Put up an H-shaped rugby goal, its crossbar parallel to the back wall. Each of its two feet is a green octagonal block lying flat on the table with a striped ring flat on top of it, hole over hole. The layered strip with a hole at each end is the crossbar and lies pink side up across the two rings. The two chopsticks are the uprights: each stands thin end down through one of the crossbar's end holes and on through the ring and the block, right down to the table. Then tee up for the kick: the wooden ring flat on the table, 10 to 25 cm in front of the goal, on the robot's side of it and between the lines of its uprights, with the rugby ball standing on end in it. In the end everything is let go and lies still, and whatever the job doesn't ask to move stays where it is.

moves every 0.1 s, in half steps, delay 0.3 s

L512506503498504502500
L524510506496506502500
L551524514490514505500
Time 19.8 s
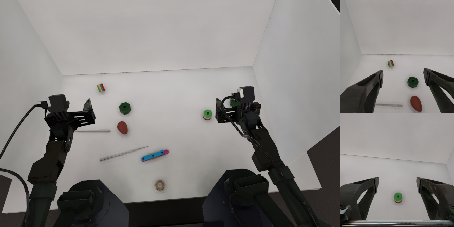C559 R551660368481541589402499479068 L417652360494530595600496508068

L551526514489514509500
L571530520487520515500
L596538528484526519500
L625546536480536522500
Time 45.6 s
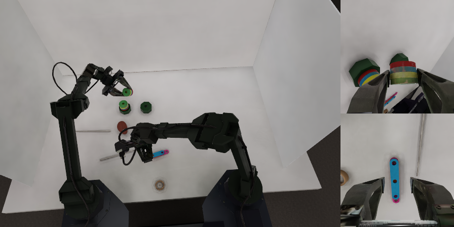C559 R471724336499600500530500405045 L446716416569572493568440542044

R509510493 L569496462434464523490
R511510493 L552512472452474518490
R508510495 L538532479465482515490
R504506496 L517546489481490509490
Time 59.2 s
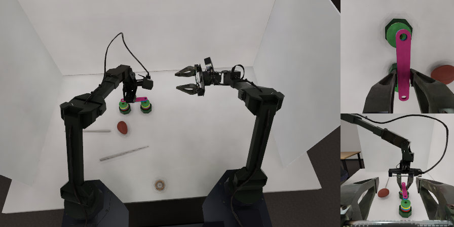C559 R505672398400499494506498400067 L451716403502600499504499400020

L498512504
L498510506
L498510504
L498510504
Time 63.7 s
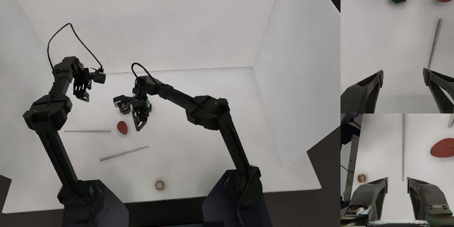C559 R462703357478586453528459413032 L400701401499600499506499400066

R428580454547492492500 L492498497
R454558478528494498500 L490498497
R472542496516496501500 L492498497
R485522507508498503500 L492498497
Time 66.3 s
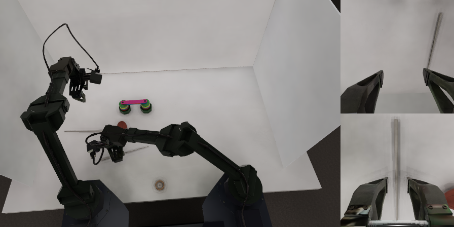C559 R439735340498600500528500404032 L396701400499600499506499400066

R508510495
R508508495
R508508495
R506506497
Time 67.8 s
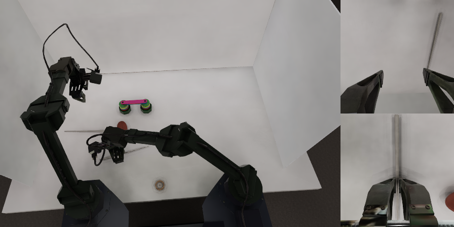C559 R439737340499600500528500404005 L396701400499600499506499400066

R502484496
R504454502496500500496
R503428508494500502496
R509394535481500510496
R513370559468500521496
R526360600453506534496 L499506486500502500465
R534358623444510544496 L500512474502502498465
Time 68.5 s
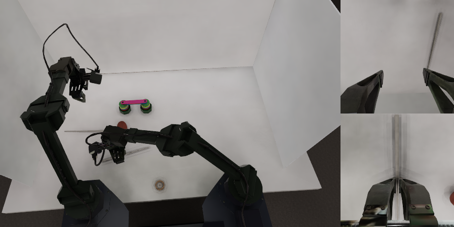C559 R442734338503600495530494405005 L396701400499600499506499400066

R540362630445512560496 L499532444502504498478
R542362628448514570496 L497548417502506498500
R540362626459520581496 L496574399
R542366622469524586496 L497594389500506500500
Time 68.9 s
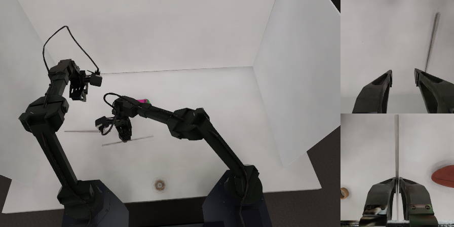C559 R448716351486593465532470410004 L397702397499600500504500400034

R545372618483532591496 L498600404
R547380614491538592496 L498596424
R545386614503546589496 L498572454
R547390614511552585496 L500554474498502498500
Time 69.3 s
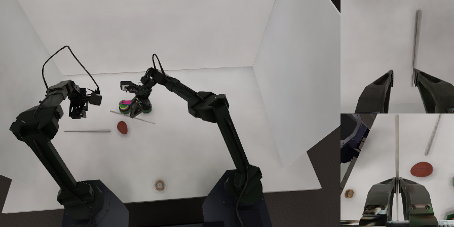C559 R456698372444564448538464415004 L396715380500600501501501400032

R542406604516554574496 L501536484
R540418598519554566496 L501528486
R526450574516540547496 L501522488494500500500
R515478557511530533496 L501520490494500500500
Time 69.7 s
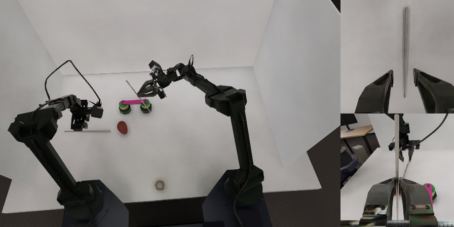C559 R463684391409526469528483405004 L396724373500600503500503400032

R503504536507516519496 L501520490494500498500
R496528524501508510496 L501520490494500498500
R497526516 L501514492
R497512514 L500508494
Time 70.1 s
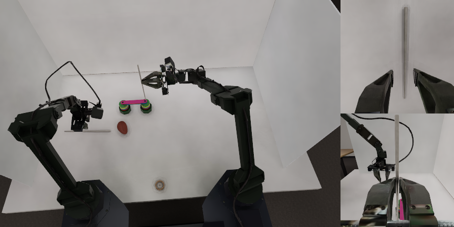C559 R467677402401503490510497401004 L396724373500600503499503400032

R499498510 L500504496
R499492510
R499488508
R499486508
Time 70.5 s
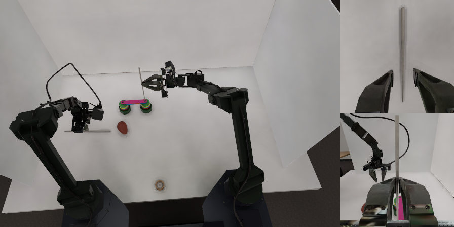C559 R466684404400500494506495400004 L396727372500600500499500400032

R499486508
R499486508
R500490506
R502494502
hold
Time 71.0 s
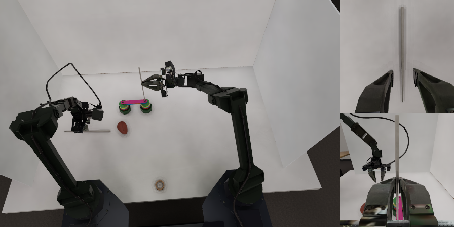C559 R466683405400500494506496400004 L396727372501600500499500400032

hold
hold
hold
L500504502
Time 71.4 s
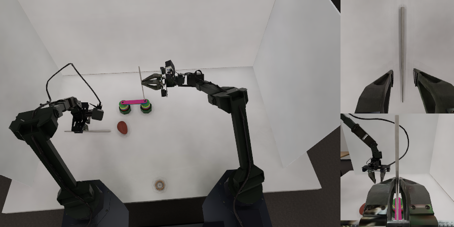C559 R466682405400499494506497400004 L396727372501600500499500400032

L500508500
L500516500
L500524500
L500532498
L502538498
L502536498
L502534498
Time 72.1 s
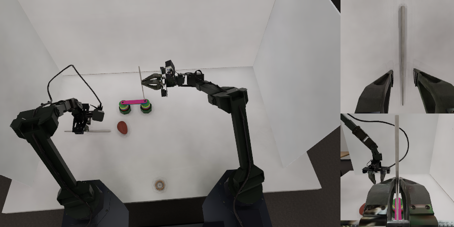C559 R466682405400499494506497400004 L396730372501600500499500400032

L502524500
L502516500500502500500
L502510500
L502504500
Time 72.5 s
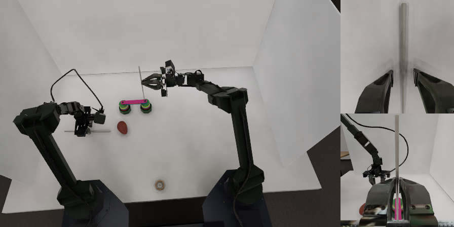C559 R466682405400499494506497400004 L396736371501600500500500400032

hold
hold
R504500504
R509500507
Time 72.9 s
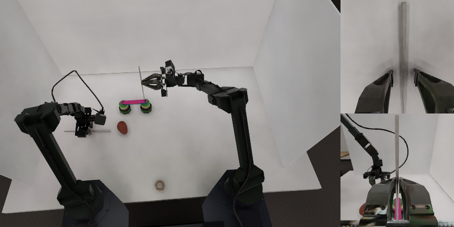C559 R466682405400499494506497400004 L396737371501600500499500400032

R511502507
R510502505
hold
R496502498
R490508495
R490506495
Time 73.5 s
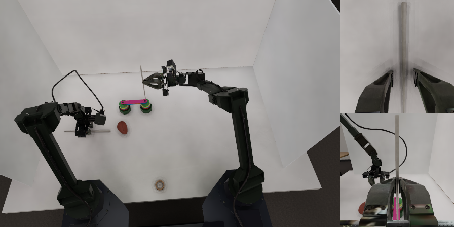C559 R467682406400498494506498400004 L396737371501600500499500400032

R490510495
R490512495
R492512495
R494510496
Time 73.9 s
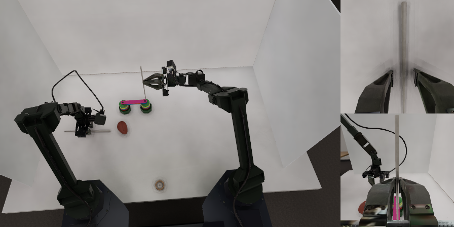C559 R467683406400498494506497400004 L396737371501600500499500400032

R494514496
R495514494
R500500500500500500496
R500500500
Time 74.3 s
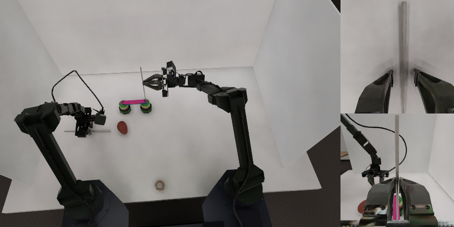C559 R467685406400498495506497400004 L396737371501600500499500400032

R498504498
hold
R498496498
R498492498
R501484492
R503474486500498496496
R505470482
R503468482502500496496
R497480490
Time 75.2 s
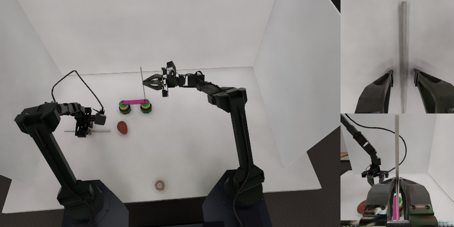C559 R467685406400498494506497400004 L396737371501600500499500400032

R492494495
R490500497
R486500497
R488500497
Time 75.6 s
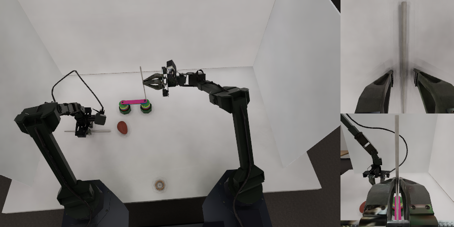C559 R468682405400500495505498400004 L396737371501600500499500400032

R490502495
R494500498
R494498498
R494498496
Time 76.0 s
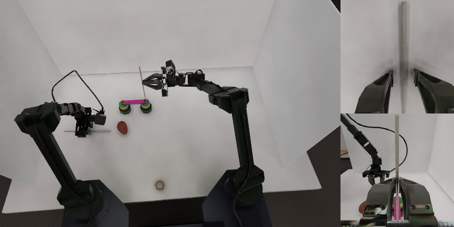C559 R467683405400500495505498400004 L396737371501600500499500400032

R496498498
R496500498
hold
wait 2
R498504500
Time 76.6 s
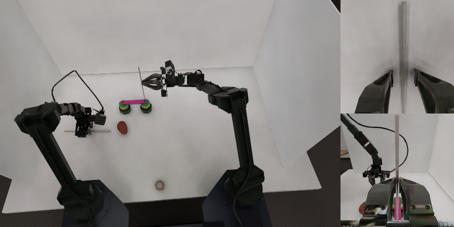C559 R466683405400500494506498400004 L396737371501600500499500400032

R496506502
R496510500
R498512500
R498510500
R500510502
R500512500
R500510500
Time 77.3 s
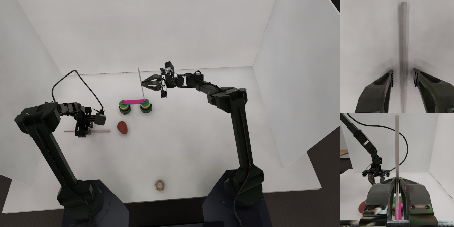C559 R465685405400500494506497400004 L396737371501600500499500400032

R500508500
R500510498
R502510498
R502510500
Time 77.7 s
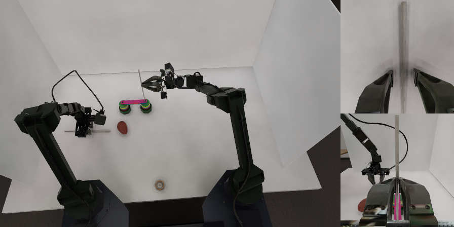C559 R465687405400500494506497400004 L396737371501600500499500400032

R502512500
R502512500
R502512498
R502512498
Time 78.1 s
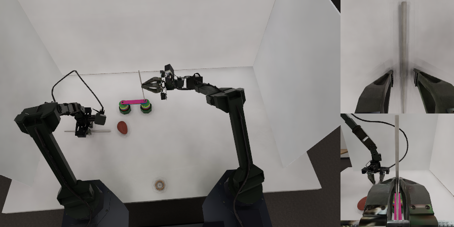C559 R465689405400500494506498400004 L396737371501600500499500400032

R502510498
R502514498
R502512498
R502512498
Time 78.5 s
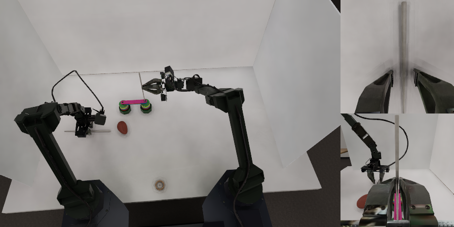C559 R465691405400500494506498400004 L396737371501600500499500400032

R502514500
R502512500
R502510500
R502512500
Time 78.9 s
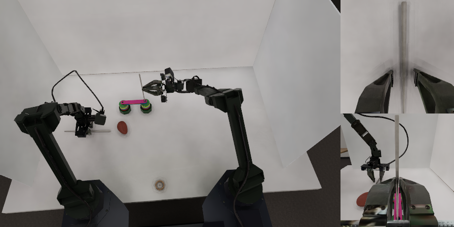C559 R465694405400500494506498400004 L396737371501600500499500400032

R502514500
R502510500
R502510500
R502512500
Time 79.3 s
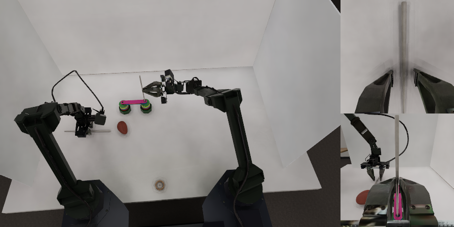C559 R465697405400500494506497400004 L396737371501600500499500400032

R504512500
R504510500
R504514502
R504512500
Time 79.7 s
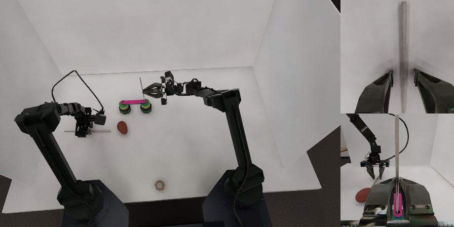C559 R465699405400500494506497400004 L396737371501600500499500400032

R504512502
R504512502
R504510502
R504506500
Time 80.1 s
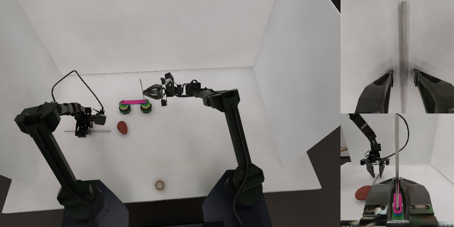C559 R465702405400500494506497400004 L396737371501600500499500400032

R504500502
R504498502
R504498500
R504498500
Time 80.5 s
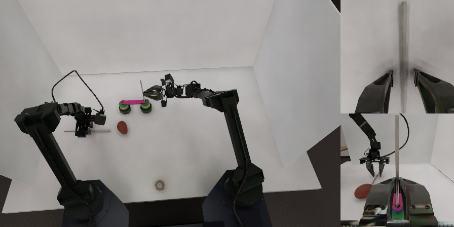C559 R465703405400500494506498400004 L396737371501600500499500400032

R504500500
R504500502
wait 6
R500500498500498500526 L500500500500500500468
R500500498500498500526 L500500500500500500468
R500500500500500500519 L500500500500500500481
hold
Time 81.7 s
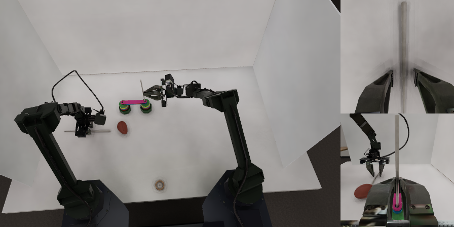C559 R465703405400500494506498400008 L396737371501600500499500400025

hold
hold
hold
R510498503 L500490500
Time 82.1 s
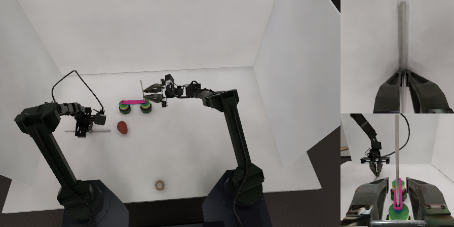C559 R465704404400500494506498400029 L396737371501600500499500400004

R518498503 L500482500
R540496499498498498500 L504454504500500498496
R559498493496496496500 L505426508500498496496
R563494467491484483534 L520398522496490480496
R559490447486474473534 L533380537495484467496
R538490409482458454521 L552368552492478445496
R520496381477448442500 L565362562490474429496
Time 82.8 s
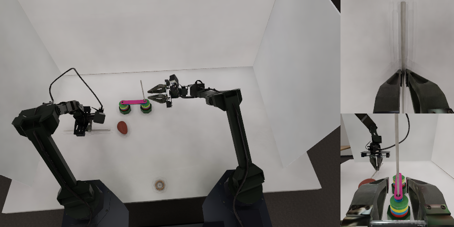C559 R472705404400503492508495400036 L398731370504600497500497400004

R511498362481446432500 L575364566493476415496
R508504350486444427500 L577372566497480409496
R509510344498446424500 L577378566506486406496
R511514342506448422500 L575380566514488407496
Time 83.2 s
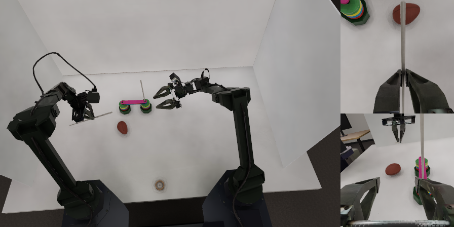C559 R480706390409527468526476406063 L408711377538592492510487401004

R515516341518454425500 L573384566522492405496
R517518341528458428500 L571388566530494408496
R519522343541464437500 L561404561533498416496
R519524345549466446500 L558420555534498425496
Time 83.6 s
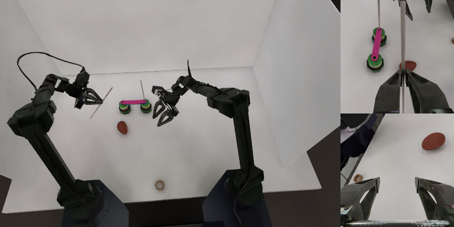C559 R482709365445561444537457417063 L423692387582558498511482402004

R518526349553468460500 L546454546528500446496
R518530351557468469500 L537482539521502462496
R518536357558470483500 L522508530514502479496
R518540359557470491500 L512520523509502491496
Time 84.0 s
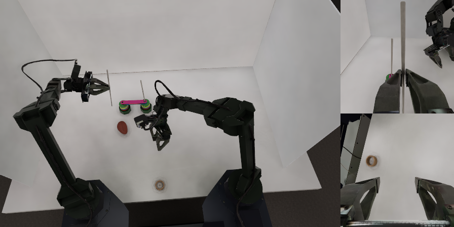C559 R484713337485588454537462415063 L433679397599512507508494400004

R517544387548474498500 L507514517506500497496
R515548411538476501500 L503504512506500498496
R512542453522486502500 L503494508506502500496
R512536477512490501500 L503490506506502500496
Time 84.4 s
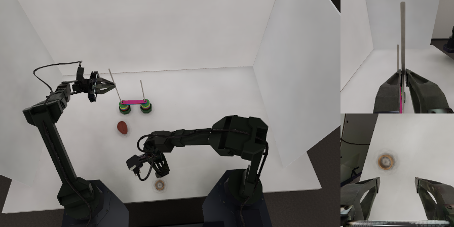C559 R486719312501599485547487413063 L437683401600500507507498400004

R512526495506496498500 L503486506506502500496
R514520497 L503488506
R512516495 L504486504
R512514495 L504486504
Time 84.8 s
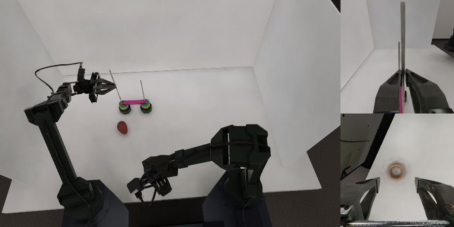C559 R486723304499600499554500416063 L437684402600499508508498400004

R512514495 L502488504
R512514495 L502490502
R510510497 L500492500
R508506499
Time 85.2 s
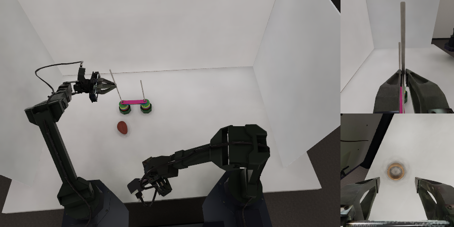C559 R486724304499600500554500416063 L437684403600500507507500400004

R504504500
hold
hold
hold
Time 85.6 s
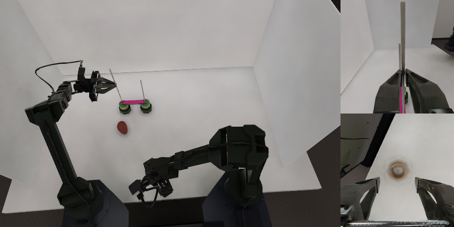C559 R487725303500600500555500416063 L438683403600499507507500400004

hold
R500504500 L502500502
R500510500 L502502504
R500512500 L502502504
R500512500 L502508504
R500514500 L502516502
R500512500 L502516502
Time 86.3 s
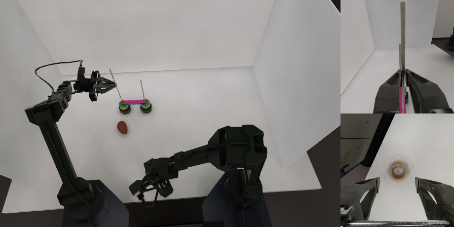C559 R487727303500600500555500416063 L438683403600499507507501400004

R500514500 L502522502
R500516500 L500526502
R500512500 L502524502
R500512500 L502524502
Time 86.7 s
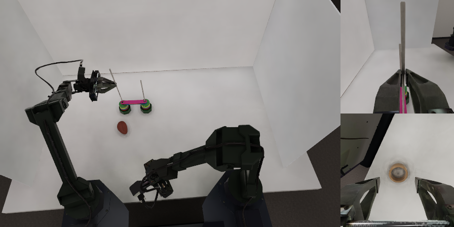C559 R487729303500600500555500416063 L438683403600499507507502400004

R500514500 L502526502
R500512500 L504526502
R502514500 L502528502
R502514500 L502528502
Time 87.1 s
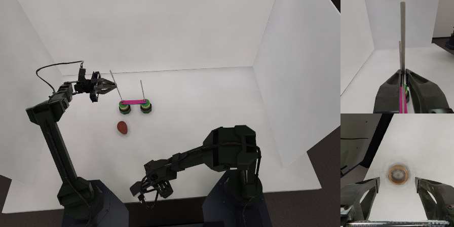C559 R487731303500600500555500416063 L438685403600499507507502400004

R500512500 L502526500
R500512500 L502526500
R500514500 L502528500
R502514500 L502528498
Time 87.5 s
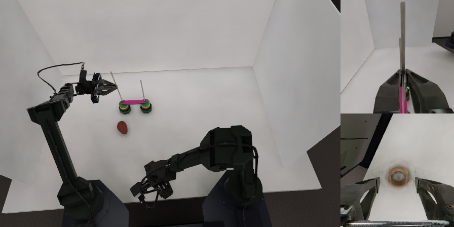C559 R487734303500600500555500416063 L438688403600499507507502400004

R500508500 L502528500
R500502500 L502530500
L502528500
L502528500
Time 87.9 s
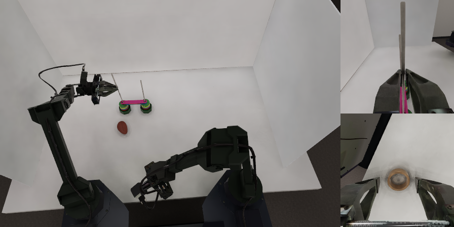C559 R487736303500600500555500416063 L438690403600499507507502400004

L502528500
L502528500
L502528500
L502528500
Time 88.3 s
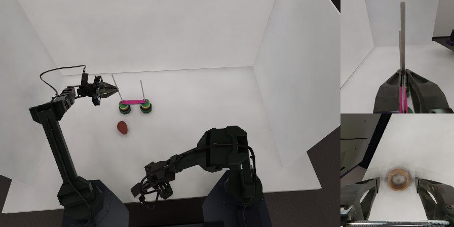C559 R487736303500600500555500416063 L438692403600499507507502400004

L502526500
L502526498
L502530498
L502528498
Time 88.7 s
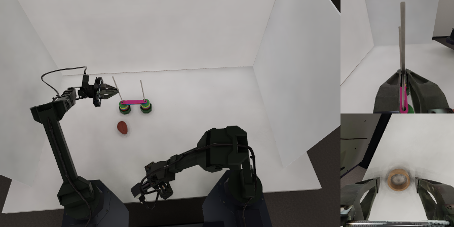C559 R487736303500600500555500416063 L438695403600499507507502400004

L502528500
L502528500
L502526498
L502528498
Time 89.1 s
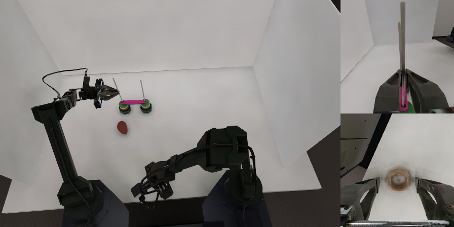C559 R487736303500600500555500416063 L438698403600499507507502400004

L502530498
L502528498
L502520498
L502516500
